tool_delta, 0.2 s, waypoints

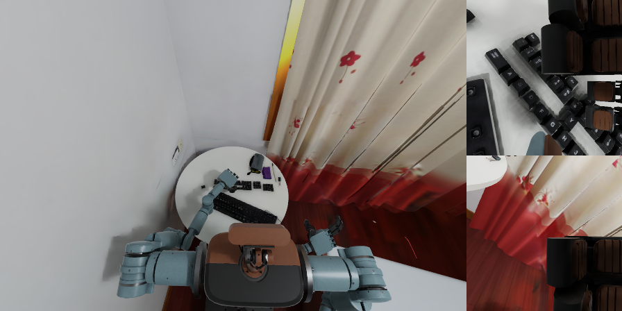R 488 1034 367, 1 62 78, -100 2 -1, 144, tips -79 -43 124, -125 -203 92, -100 -217 87, -14 -82 62, 6 -92 53. L -7 1134 671, -30 95 4, 25 4 97, 42, tips -73 76 106, -77 127 113, -55 141 112, -12 82 61, 8 92 54. Camera 1176, 1 77 64, 100 -1 0

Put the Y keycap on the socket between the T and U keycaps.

R500500500500500500499t500500500i500499499m500500499 L497504505499499500503t500501499i500500500m500500500l500500500
